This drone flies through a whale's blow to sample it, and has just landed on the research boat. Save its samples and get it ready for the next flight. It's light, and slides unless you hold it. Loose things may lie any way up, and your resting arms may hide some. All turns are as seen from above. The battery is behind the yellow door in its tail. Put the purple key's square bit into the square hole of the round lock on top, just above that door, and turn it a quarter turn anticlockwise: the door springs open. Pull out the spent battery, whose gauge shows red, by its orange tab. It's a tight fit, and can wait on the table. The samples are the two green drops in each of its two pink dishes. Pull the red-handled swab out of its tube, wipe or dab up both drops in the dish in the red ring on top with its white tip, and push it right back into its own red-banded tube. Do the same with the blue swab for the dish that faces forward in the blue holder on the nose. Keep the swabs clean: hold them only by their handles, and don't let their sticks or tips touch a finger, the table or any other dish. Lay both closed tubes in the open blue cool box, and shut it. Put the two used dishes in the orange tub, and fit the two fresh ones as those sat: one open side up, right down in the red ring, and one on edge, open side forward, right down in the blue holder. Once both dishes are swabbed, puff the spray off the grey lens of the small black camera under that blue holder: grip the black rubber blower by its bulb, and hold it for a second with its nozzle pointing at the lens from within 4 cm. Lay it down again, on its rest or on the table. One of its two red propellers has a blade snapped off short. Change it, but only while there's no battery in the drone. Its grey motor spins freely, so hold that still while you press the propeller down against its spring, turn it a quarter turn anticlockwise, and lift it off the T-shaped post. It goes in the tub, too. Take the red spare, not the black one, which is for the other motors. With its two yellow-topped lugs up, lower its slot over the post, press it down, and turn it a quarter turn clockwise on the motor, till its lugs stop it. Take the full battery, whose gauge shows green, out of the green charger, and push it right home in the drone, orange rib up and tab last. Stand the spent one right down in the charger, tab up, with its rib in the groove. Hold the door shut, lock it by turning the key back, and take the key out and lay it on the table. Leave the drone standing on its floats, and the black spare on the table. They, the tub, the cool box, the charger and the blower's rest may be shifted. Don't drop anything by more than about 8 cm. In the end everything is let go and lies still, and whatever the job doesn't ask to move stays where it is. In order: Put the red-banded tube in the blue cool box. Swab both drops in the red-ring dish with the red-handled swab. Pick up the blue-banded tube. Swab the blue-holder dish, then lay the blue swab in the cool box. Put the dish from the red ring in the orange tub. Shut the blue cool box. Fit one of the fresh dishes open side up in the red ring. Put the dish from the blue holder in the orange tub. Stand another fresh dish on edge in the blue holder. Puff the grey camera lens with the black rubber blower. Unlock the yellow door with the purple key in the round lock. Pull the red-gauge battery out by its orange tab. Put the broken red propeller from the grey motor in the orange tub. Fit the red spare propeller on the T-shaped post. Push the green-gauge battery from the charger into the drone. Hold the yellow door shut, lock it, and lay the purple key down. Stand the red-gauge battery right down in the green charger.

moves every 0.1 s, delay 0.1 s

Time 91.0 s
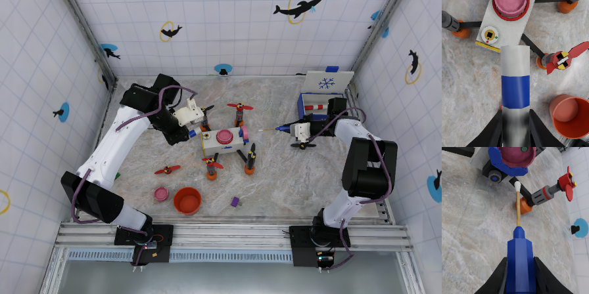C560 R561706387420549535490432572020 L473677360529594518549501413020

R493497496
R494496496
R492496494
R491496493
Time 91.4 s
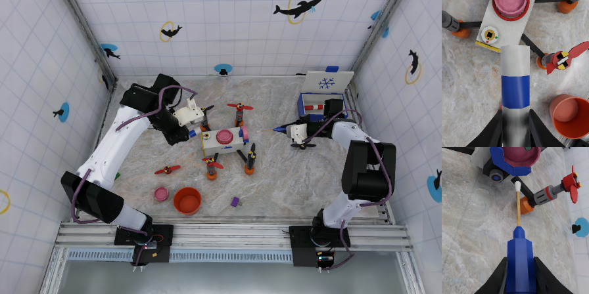C560 R559706387421550536489431572020 L473677360529594518549501413020

R491495493
R494495494
R497495495
R499495495
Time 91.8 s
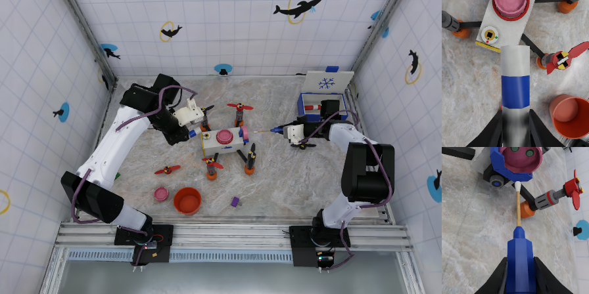C560 R556706387421550536489431572020 L473677360529594518549501413020

R499496494
R499496494
R499496494
R499496495
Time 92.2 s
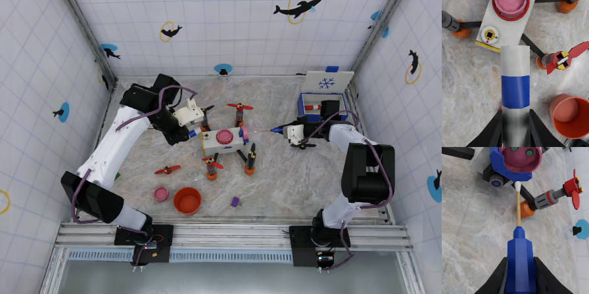C560 R556706386421550536489431572020 L473677360529594518549501413020

R499497497
R499499498
hold
hold
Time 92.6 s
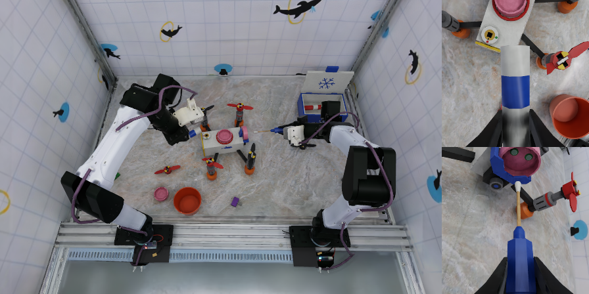C560 R556705385422550537489430571020 L473677360529594518549501413020

R494499497
R489498495
R485498493
R485497495
R486498497
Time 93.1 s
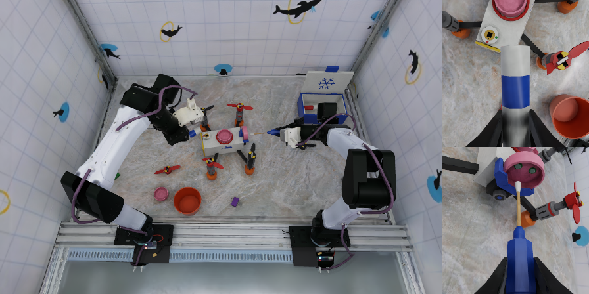C560 R551705382420549535489431571020 L473677360529594518549501413020

R487498498
R493499500
R498499503500503499490
R500500504500503499490
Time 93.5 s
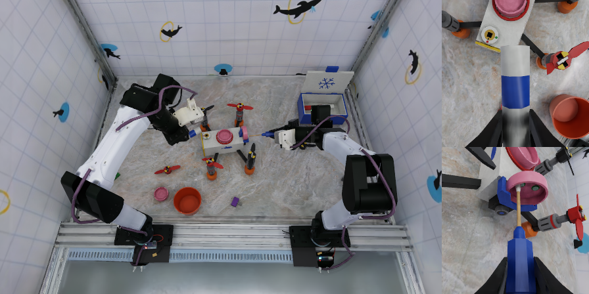C560 R547704381420549535489431571020 L473677360529594518549501413020

R498500503
R496501502
R495500502
R494500502
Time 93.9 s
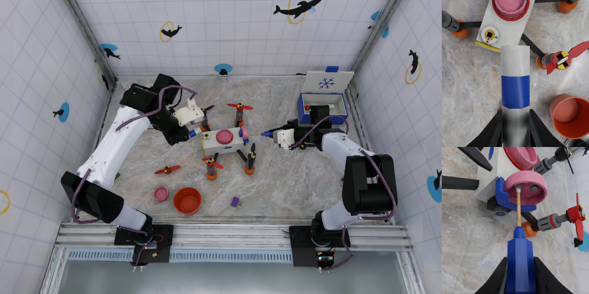C560 R546704381421549536490431572020 L473677360529594518549501413020

R493499501
R495499501
R497499501
R497499501
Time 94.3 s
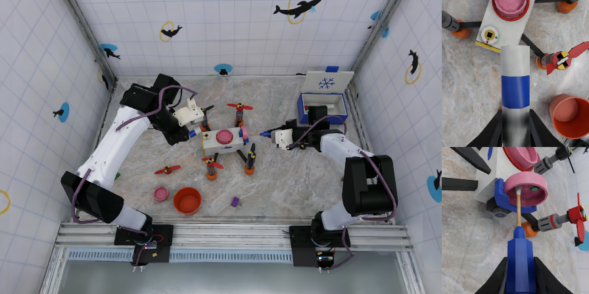C560 R546704381422550537490432572020 L473677360529594518549501413020

R497499501
R503499502
R509499503
R509497507
R507496510
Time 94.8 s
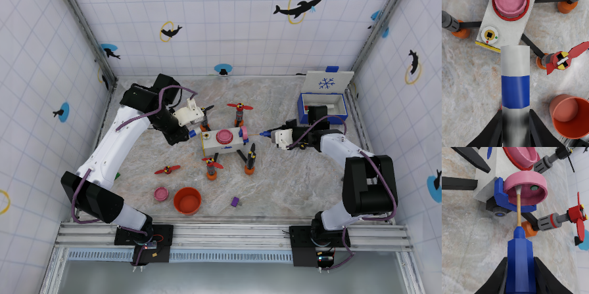C560 R547704381422550538490431572020 L473677360529594518549501413020

R502493514
R500492519
R501495515
R501499509
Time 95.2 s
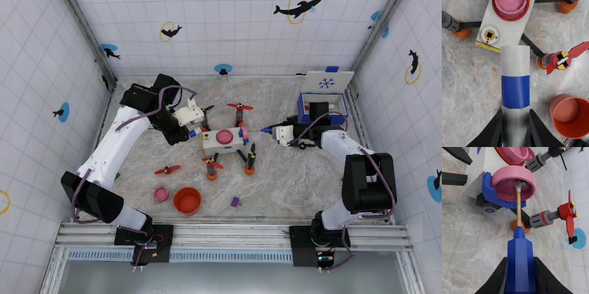C560 R547702385422549538490430570020 L473677360529594518549501413020

R499502504
R497502503
R496502503
R495502503
R493502503
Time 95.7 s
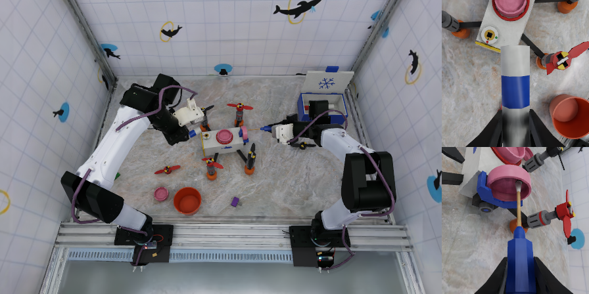C560 R546702385422549538490430571020 L473677360529594518549501413020

R493502503
R494502504
R496501504
R497501504
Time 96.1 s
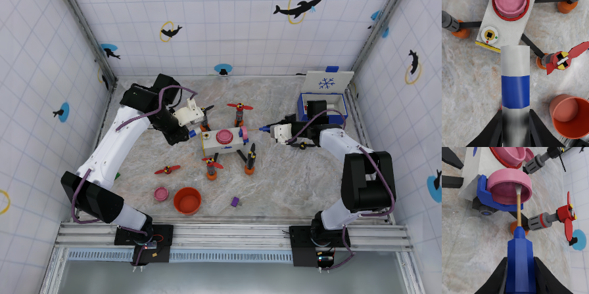C560 R545702385422550538490431571020 L473677360529594518549501413020

R497501504
R502501505
R508501506
R514503505
R518504504
R517504502
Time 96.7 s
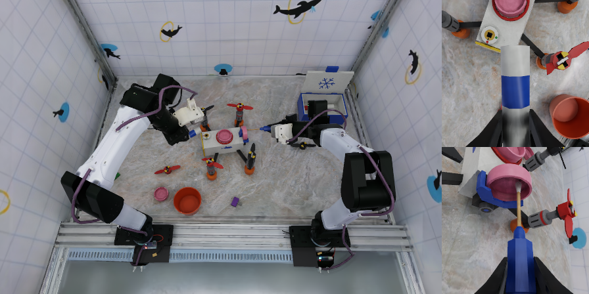C560 R547703386422550538490431571020 L473677360529594518549501413020

R515503502
R513503501
R513503502
R513503501
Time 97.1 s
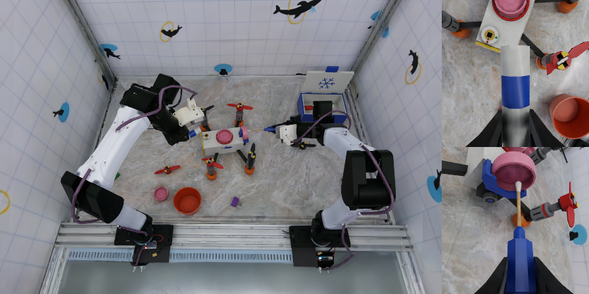C560 R551704385422550538490430571020 L473677360529594518549501413020

R513503501
R513503501
R510502502
R507501502
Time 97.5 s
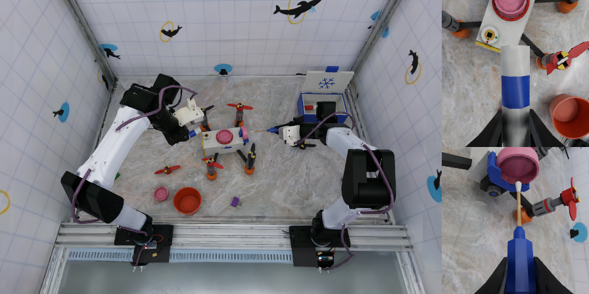C560 R553704385422550538490430571020 L473677360529594518549501413020

R505500502
R505500502
R505500502
R505500503
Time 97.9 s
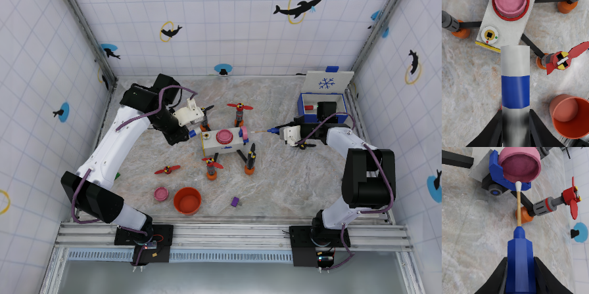C560 R554705385422550537489430571020 L473677360529594518549501413020

R504500502
hold
hold
hold
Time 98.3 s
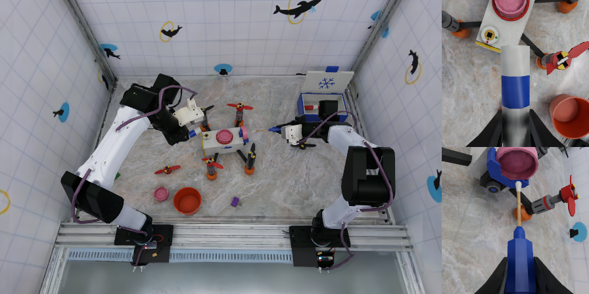C560 R554704386421549537489430571020 L473677360529594518549501413020

hold
hold
hold
R508490504500498502490
R515481506500496505490
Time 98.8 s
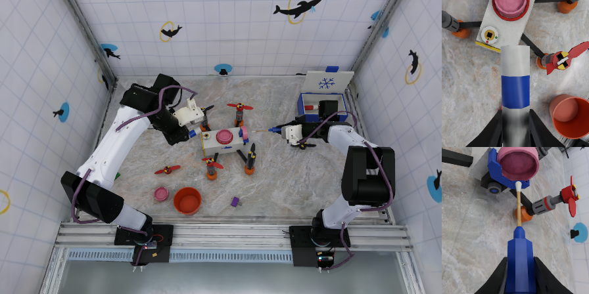C560 R555704386421549536489431571020 L473677360529594518549501413020

R503463506500491507490
R483452500499486508490
R464459491497484506490
R454472485495483505490
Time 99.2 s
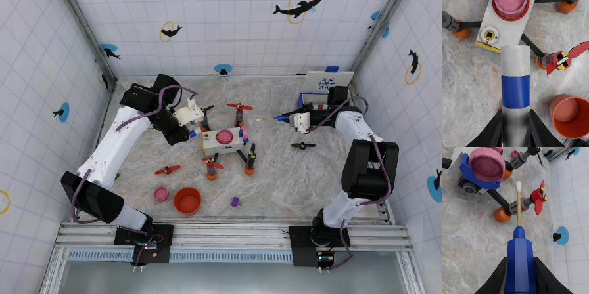C560 R555689392415543532487426566020 L473677360529594518549501413020

R451486482492484503490
R466496487492489502490
R467494489494491501490
R464491490495490501490
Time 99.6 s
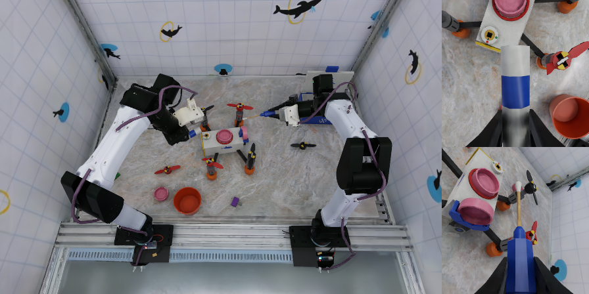C560 R544685390411542519480428566020 L473677360529594518549501413020

R457487491496488501490
R465490492496491501490
R467492490494491501490
R465492490493491501490
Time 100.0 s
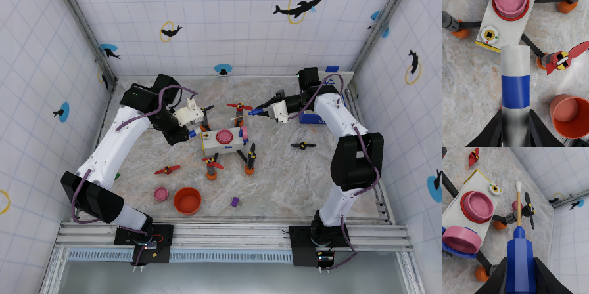C560 R532680389409541509473427563020 L473677360529594518549501413020

R459489491494489501490
R465493489494491501490
R471495487493493500490
R475498487493494500490
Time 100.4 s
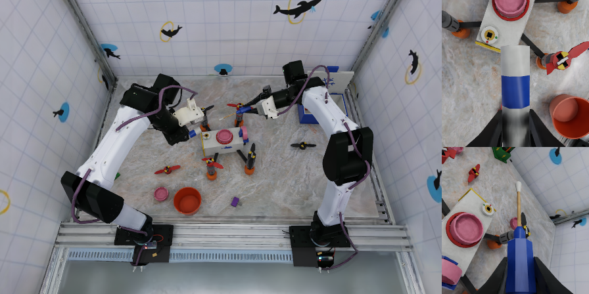C560 R521676388408540499468427560020 L473677360529594518549501413020

R476498488494494500490
R476499487494494500490
R480500488494495500490
R486501491494497500490
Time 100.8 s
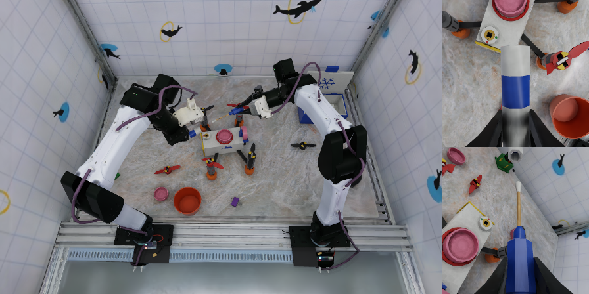C560 R514675386408540493464427558020 L473677360529594518549501413020

R488502491495498499490
R489503491495499499490
R488502490495500499490
R487502490496500499490
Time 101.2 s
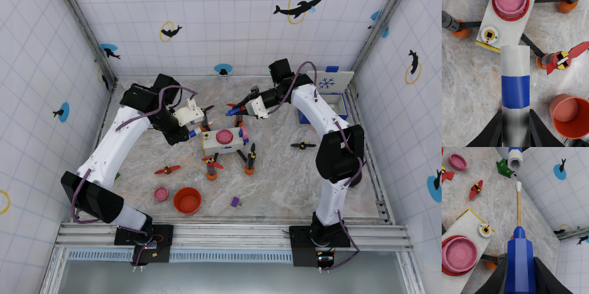C560 R511675385409539490463429560020 L473677360529594518549501413020

R488503490497500499490
R490504492
R493503493
R496501494
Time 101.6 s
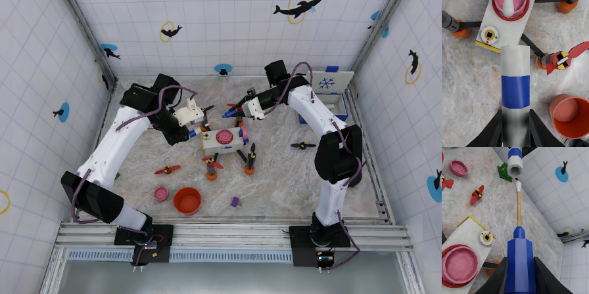C560 R509675383409539489463430561020 L473677360529594518549501413020

R497502494
R497502494
R497502494
R497499495
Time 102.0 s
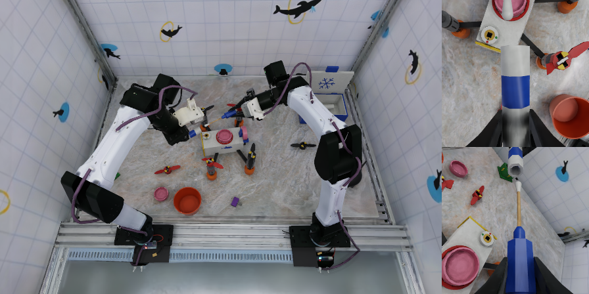C560 R509676383409539488463431562020 L473677360529594518549501413020

R499496497
R500495499
R501497500
hold
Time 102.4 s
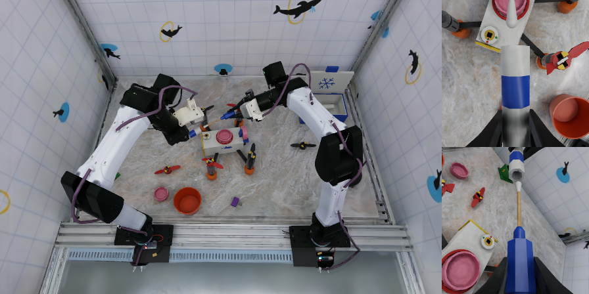C560 R508675382409539489463430561020 L473677360529594518549501413020

R500503500
R500503500
hold
hold
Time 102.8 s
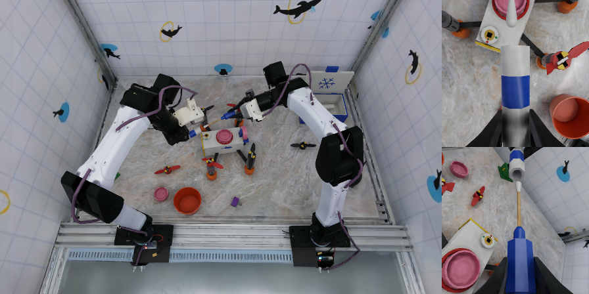C560 R508675382409540489463431561020 L473677360529594518549501413020

hold
R498500499
R497500497
R495500496
R495500496
R495497496
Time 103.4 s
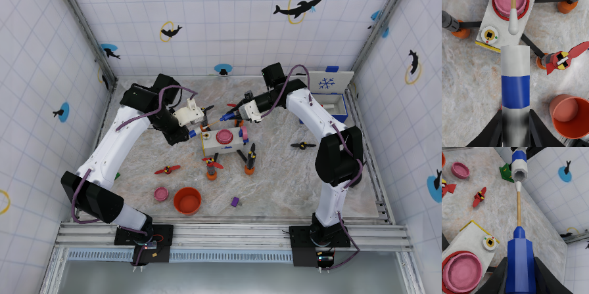C560 R507676381409540488462431562020 L473677360529594518549501413020

R496496496
R497496498
R498496500
R500497501
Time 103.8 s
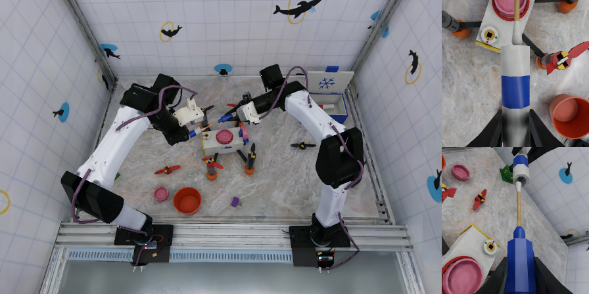C560 R506676380409540489462431562020 L473677360529594518549501413020

R500497501
R500497500
R500497500
R498497499
R495498497
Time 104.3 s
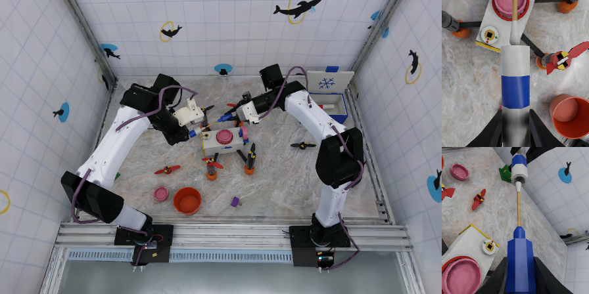C560 R506676380409540489462431562020 L473677360529594518549501413020

R493499496
R492500495
R493500496
R493500497
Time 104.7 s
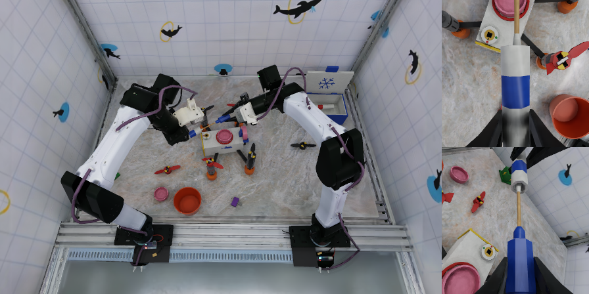C560 R503676378409540489462431562020 L473677360529594518549501413020

R495499499
R497499500
hold
hold
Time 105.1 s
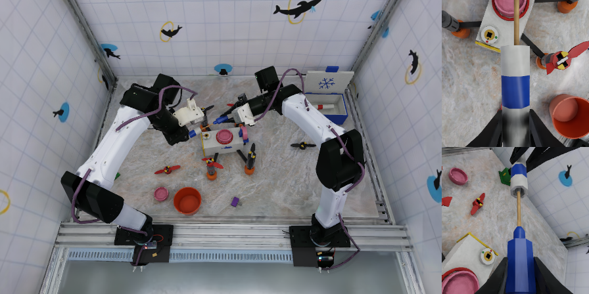C560 R502676378409540489462431562020 L473677360529594518549501413020

hold
hold
R494500496
R487500492
R482500489
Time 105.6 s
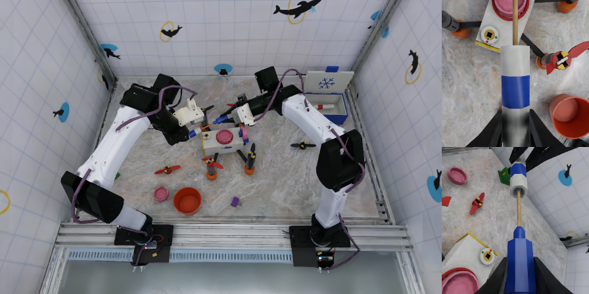C560 R501676377409540489462431562020 L473677360529594517549501413020

R479499489
R480499491
R481499492
R488499496
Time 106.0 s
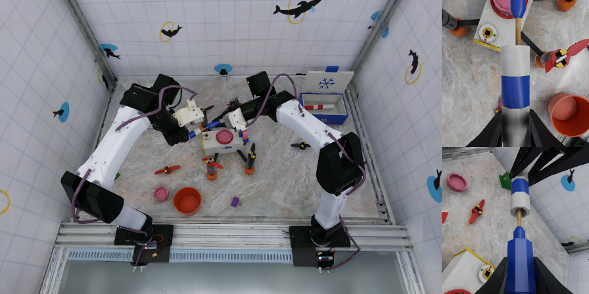C560 R495676373409540488462431561020 L472677360528594517549501413020

R490499497
R491499497
R493499498
R493498498 L502500503
